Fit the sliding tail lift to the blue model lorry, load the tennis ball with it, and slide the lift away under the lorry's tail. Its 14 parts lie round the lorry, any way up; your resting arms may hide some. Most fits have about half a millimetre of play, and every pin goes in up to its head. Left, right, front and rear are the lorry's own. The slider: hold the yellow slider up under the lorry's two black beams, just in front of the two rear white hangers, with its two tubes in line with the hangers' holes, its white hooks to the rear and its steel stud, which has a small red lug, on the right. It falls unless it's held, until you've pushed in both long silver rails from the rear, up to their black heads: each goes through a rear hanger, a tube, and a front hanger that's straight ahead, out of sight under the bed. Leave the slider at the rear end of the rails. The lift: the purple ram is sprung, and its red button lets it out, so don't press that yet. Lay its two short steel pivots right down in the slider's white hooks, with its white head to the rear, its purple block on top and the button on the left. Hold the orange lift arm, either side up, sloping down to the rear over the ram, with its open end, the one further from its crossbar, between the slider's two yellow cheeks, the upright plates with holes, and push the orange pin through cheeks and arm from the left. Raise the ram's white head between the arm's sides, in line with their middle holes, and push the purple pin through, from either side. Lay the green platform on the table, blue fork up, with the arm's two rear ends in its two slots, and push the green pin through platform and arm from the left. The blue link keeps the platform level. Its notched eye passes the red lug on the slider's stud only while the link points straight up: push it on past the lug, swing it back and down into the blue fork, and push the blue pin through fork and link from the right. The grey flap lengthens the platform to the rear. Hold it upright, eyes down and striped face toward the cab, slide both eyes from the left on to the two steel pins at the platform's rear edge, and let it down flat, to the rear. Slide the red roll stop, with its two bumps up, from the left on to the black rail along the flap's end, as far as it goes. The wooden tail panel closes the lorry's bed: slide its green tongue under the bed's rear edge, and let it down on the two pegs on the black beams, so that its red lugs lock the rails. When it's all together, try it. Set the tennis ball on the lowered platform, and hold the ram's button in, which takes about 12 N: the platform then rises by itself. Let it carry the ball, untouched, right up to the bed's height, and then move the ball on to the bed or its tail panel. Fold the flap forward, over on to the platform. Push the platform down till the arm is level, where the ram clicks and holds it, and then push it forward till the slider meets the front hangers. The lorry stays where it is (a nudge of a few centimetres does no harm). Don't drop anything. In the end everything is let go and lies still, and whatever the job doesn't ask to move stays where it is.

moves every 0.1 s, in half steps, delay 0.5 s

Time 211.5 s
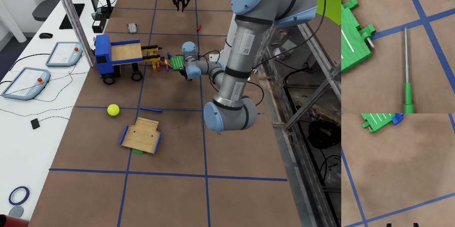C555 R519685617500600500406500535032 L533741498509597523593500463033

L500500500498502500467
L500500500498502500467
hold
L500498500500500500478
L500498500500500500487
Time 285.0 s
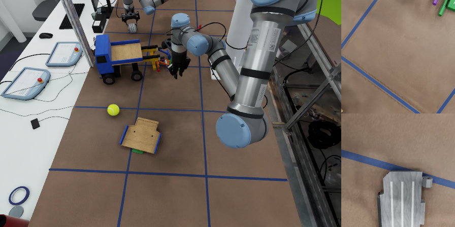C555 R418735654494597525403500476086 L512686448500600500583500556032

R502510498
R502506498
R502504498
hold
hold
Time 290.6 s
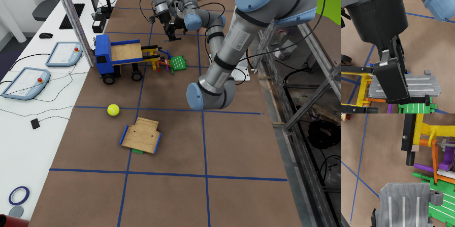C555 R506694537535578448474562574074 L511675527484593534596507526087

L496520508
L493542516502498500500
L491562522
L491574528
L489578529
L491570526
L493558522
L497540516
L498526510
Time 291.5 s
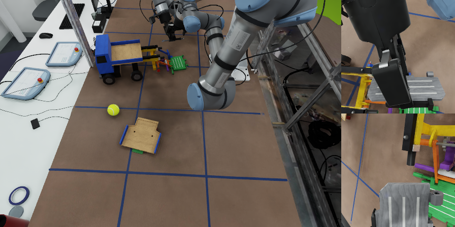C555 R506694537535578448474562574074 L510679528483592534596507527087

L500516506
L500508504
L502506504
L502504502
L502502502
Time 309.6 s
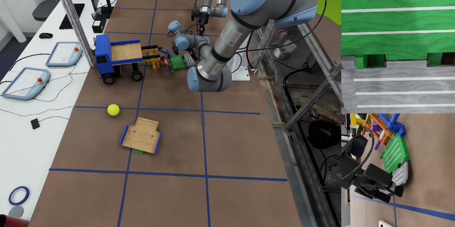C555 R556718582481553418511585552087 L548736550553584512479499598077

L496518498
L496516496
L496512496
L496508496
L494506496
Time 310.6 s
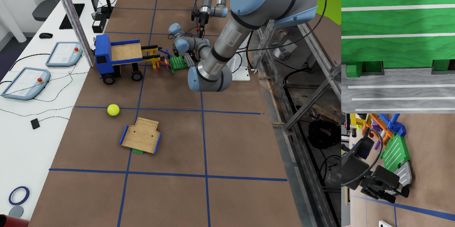C555 R556718582481553418511585552087 L549740550553584512479499598077

L496504498500500500514
L498504498500500500511
L500502498500500500511
L502502498500500500511
L506494500500500500510
L510488500
L512462499
L512442497
L510422494496496502500
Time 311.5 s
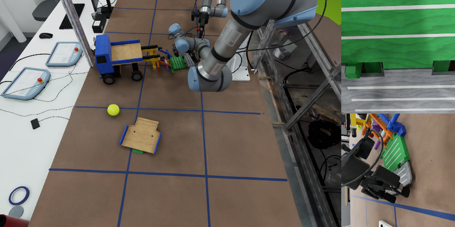C555 R556718582481553418511585552087 L549741550553584512479499598077

L506410492494494504500
L492410464490484508500
L477414437487474513500
L457422390483464515500
L439428353481458517500
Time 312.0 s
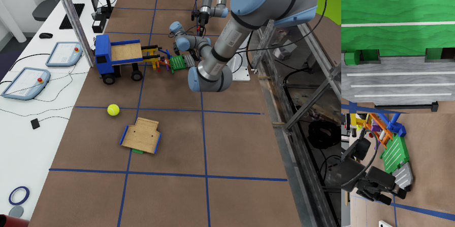C555 R556718582481553418511585552087 L550738551553584512479499598087

L426436321481456519500
L417442300481454519500
L412448288481454519500
L410452280483456517500
L409456276483456517500
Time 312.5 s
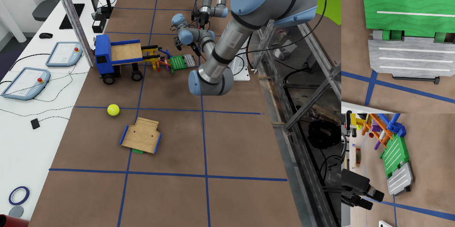C555 R556718582481553418511585552087 L550724545548587512471503596087

L409458274485458515500
L409460274487458515500
L409462274487458515500
L409464274489460515500
L409464274491460512500
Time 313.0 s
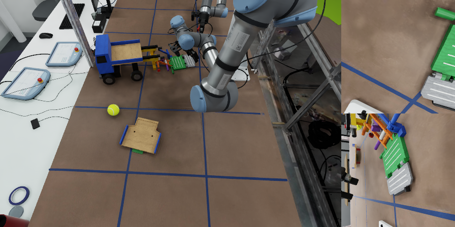C555 R556718582481553418511585552087 L539715516537592514449508586087

L411464274491462512500
L411466274493462512500
L411466274492462510500
L413466274492462510500
L413466274492464510500
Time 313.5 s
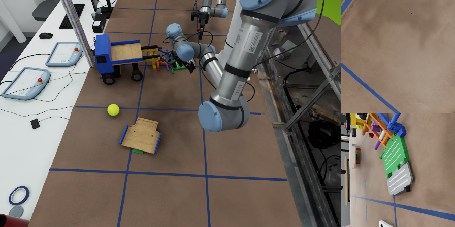C555 R556718582481553418511585552087 L525710483527595514432509573087

L413466276494464510500
L413464276494466510500
L413466274494466510500
L415466276496466510500
L417466278496466508500
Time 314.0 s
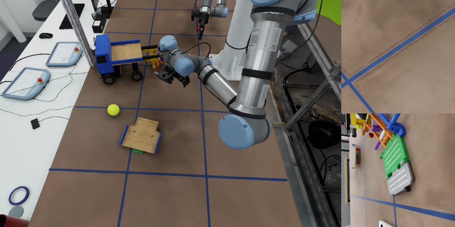C555 R556718582481553418511585552087 L512705449519597514419507558087

L424466293498470508500
L429468307498472506500
L440472337498478506500
L449474362498482504500
L463480394498486504500
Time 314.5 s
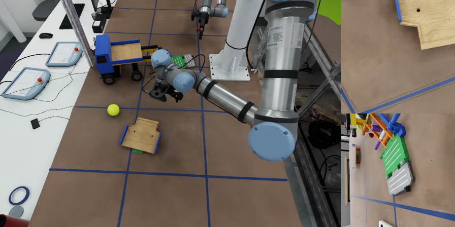C555 R556718582481553418511585552087 L499700416511598514410504543087

L472484419500490502500
L483490445500492502500
L490494464
L495496478
L497498486
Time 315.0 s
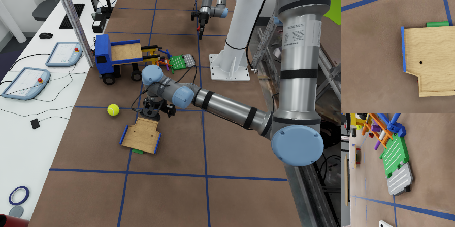C555 R556718582481553418511585552087 L489696390506599514405501531087

L498498490
L500498492
L500500496
hold
hold
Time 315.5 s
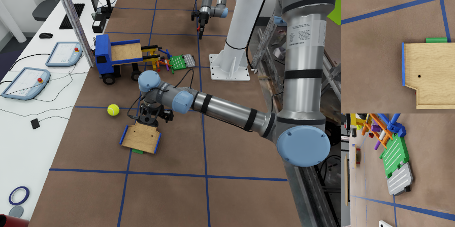C555 R556718582481553418511585552087 L486694383504599514404500528087

hold
hold
L500510500500500500460
L500520496500500500460
L497548488498500500460
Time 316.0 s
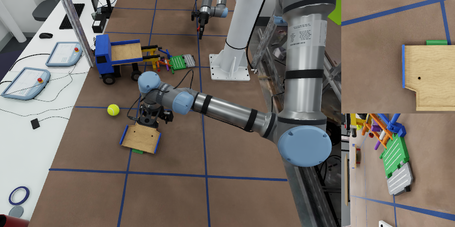C555 R556718582481553418511585552087 L486694381504599514404500527087

L497574482
L495610470498502498460
L492638462498502498468
L494650462498502500481
L494654466498502500481
L499638480498502500488
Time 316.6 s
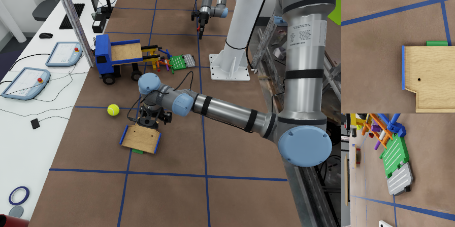C555 R556718582481553418511585552087 L486696381504599514404500526068

L502622490
L504604500
L504592506
L504574510
L502560510
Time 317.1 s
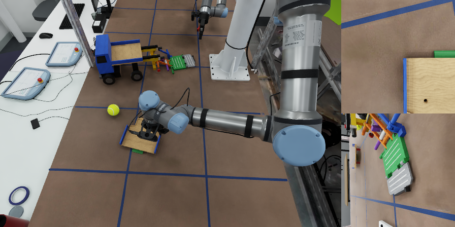C555 R556718582481553418511585552087 L484716375504599513404500527029

L502542508
L502526506
L502516504
L502508504
L502506504
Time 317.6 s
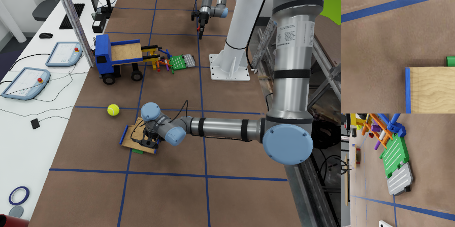C555 R556718582481553418511585552087 L485730375504599512404501527028

L502504504
L502502504
L500502502
hold
hold
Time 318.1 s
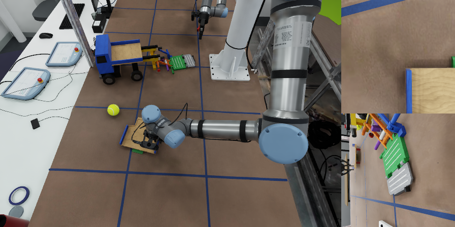C555 R556718582481553418511585552087 L485735375504599512404501527028

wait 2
R490496498502500502500 L500500500500498500472
R482492495502500506500 L500500500500498500472
R455482488505498514500 L500500500500498500472
R431474483507498524500
R397460475512496539500 L500500500500500500483
R368448468516496551500 L500500500500500500493
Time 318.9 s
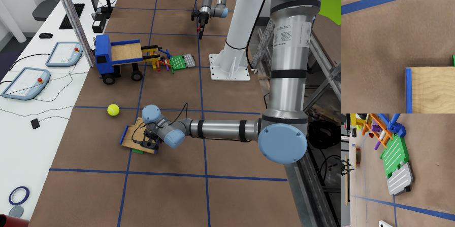C555 R556718582481553418511585552087 L485735376504599512404501528028

R344438463525494565500 L500488500500500500493
R326430458530494575500 L500478500500500500493
R328430460531494573500 L500456500500504500493
R334432462531496569500 L498436500502506502493
R356440467527496557500 L501420516500520502493
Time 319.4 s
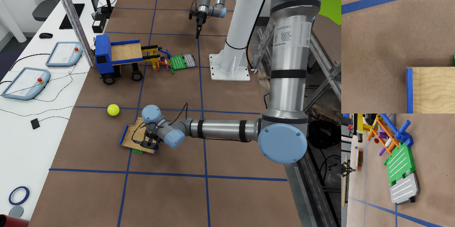C555 R549716580477554419502583555087 L485735376504599512404501527007

R375448472522498545500 L504410534500534502493
R405460478515498531500 L510400576498546502493
R427470483511498522500 L515390613498554500493
R453480490507500514500 L521386651498556500493
R472488493504500508500 L525384681498558500493
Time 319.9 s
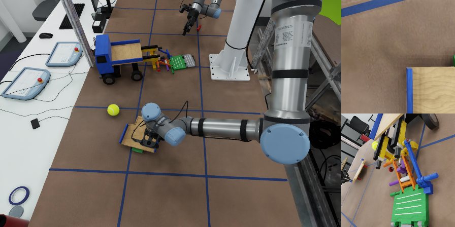C555 R524706574460554426473570566087 L485731376504599512404501528007

R486496497 L528390703498556500493
R492498498 L528394715500556500493
R496500500 L528402723500552500493
L527408729500552500493
L525414733500550500493
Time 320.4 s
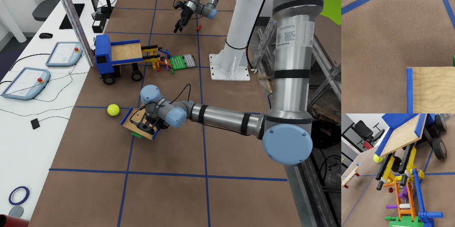C555 R511701571452552430461559571087 L486717388506599510413501549007

L523420735500548500493
L519428735502548500493
L515434738502546498493
L511444734502546498493
L507450732502544498493
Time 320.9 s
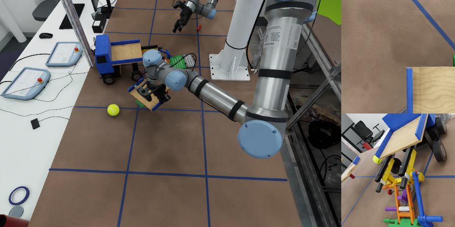C555 R510700571451552430461558571087 L490701420509599508430501571007

L501464734502542498493
L497476736502542500493
L491492731502540500493
L486504723502538500493
L483514695502534498493
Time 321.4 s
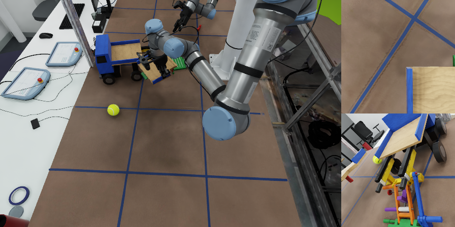C555 R509700571451552430461558571087 L492692452511599506447501585007

L480522671502530498493
L474530625500524498493
L468536590502520500493
L462544552500514500493
L457548526500510500493
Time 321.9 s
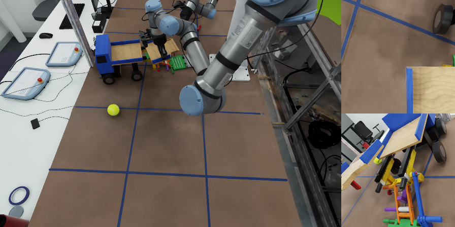C555 R509700571451552430461558571087 L491688490512599504469500595007

L461544512
L466538504
L476526501
L484514501
L488506501
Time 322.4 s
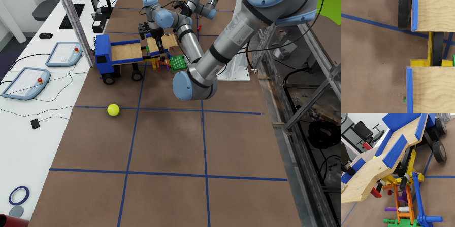C555 R509700571451552430461558571087 L486693508514599503480500598007

L492500500
L494498500
L496496498
L498496498
hold
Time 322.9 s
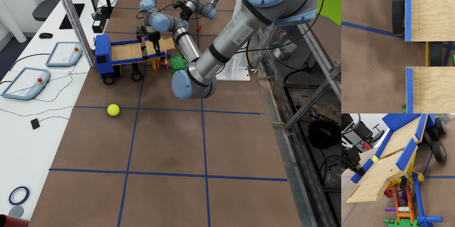C555 R509700571451552430461558571087 L482699509514599502482500598007

hold
hold
hold
hold
hold
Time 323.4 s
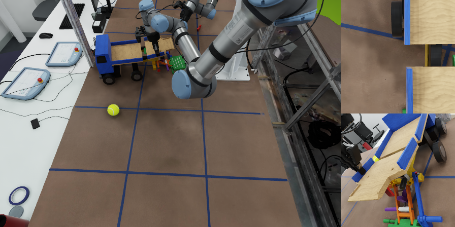C555 R509700571451552430461558571087 L481699509514599502482500598007

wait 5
L496506500
L490510498500500502493
L484514497
L478518497502498504493
L480514497
L476512495
L474508495
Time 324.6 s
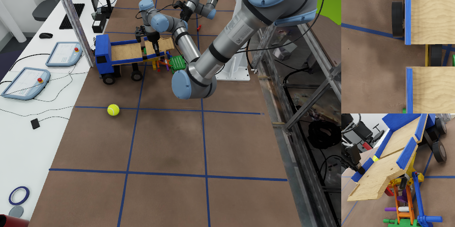C555 R509700571451552430461558571087 L481699509514599502482500598007

L472504493
L474504495500500502493
L480500497
L486498499
L490498500
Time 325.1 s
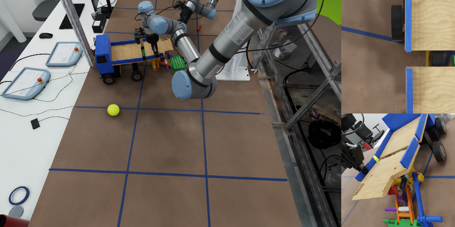C555 R509700571451552430461558571087 L479701509513599503482499598007

L492496500
L494496502
L496496502
L498498502
hold
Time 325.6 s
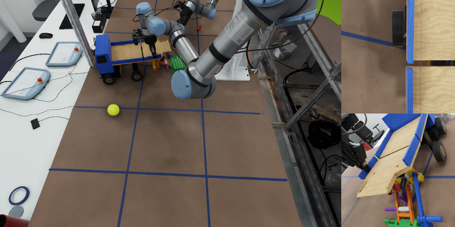C555 R509700571451552430461558571087 L476702508512599503482499598007

hold
hold
L498500498
hold
L496502498500500502493
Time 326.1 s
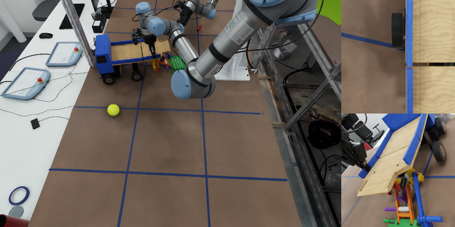C555 R509700571451552430461558571087 L475702508511599503482499598007

L494504496500500504493
L494508498500500508493
L496510496499500512493
L500512498497500516493
L500500500500500500493
L500500500500500500493
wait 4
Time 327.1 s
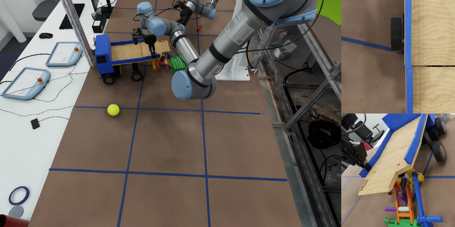C555 R509700571451552430461558571087 L475702508507600503482498598007

hold
hold
hold
L500502498
L500504498502500504493
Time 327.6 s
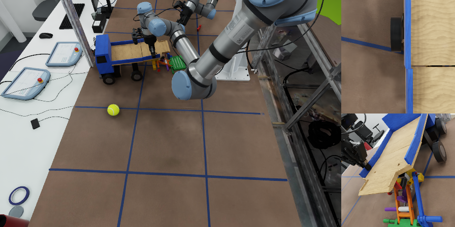C555 R509700571451552430461558571087 L475702508508600504482498598007

L500506498502500506493
L500508498502498510493
L500510498501500512493
L500512498499500514493
L500512498497500514493
L502512498497500512493
L502510500498500510493
L502508500498500506493
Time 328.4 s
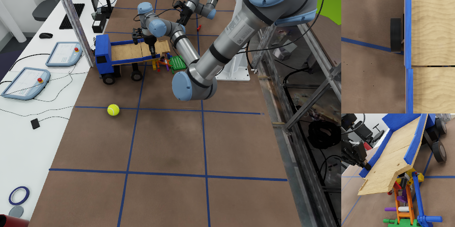C555 R509700571451552430461558571087 L475702508506600505482496598007

L502508500
L502506500
L502506500
L502506500
L500500500
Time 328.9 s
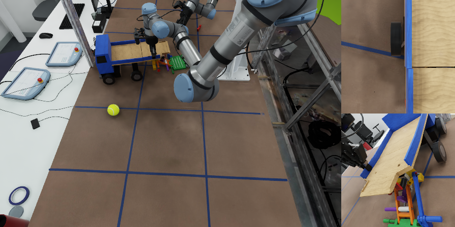C555 R509700571451552430461558571087 L474703508500600504482496598007

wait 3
L500502500500500504493
L502504502498498506493
L502506502498498510493
L502508502497498512493
L502506502498500510493
L504506502498500506493
L504506502
L504506502
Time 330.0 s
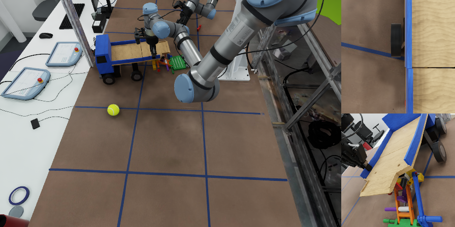C555 R509700571451552430461558571087 L474703508498600504481496598007

L504506502
L504506502
L504506502
L504506502
L506506500
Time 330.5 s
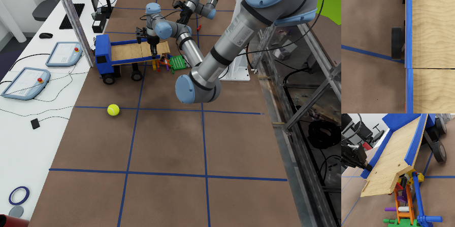C555 R509700571451552430461558571087 L474703508494600503481496598007

L506506500
L508506500
L508506500
L510506498
L508506500
L508506500
L508506502
L508506502
L508506502
L508506502
L508506502
L508504502
L506506502
L506506502
L504506502
L504506502
L504506502
L504506502
L504506502
L504504502
L504504502
L504504502
L504504502
L504504502
L504504502500500500520
L504504502500500500520
L504504502500500500520
L504504502500500500520
L502502502500502500513
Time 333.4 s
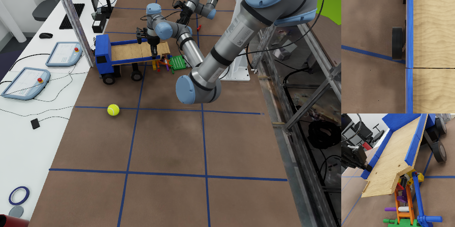C555 R509700571451552430461558571087 L474704507493600503481496598007

hold
hold
hold
hold
hold
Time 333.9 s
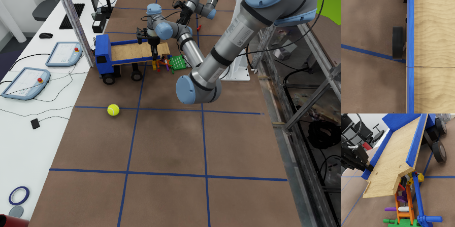C555 R509700571451552430461558571087 L475704507493600503480496598027

hold
hold
hold
hold
L500492500
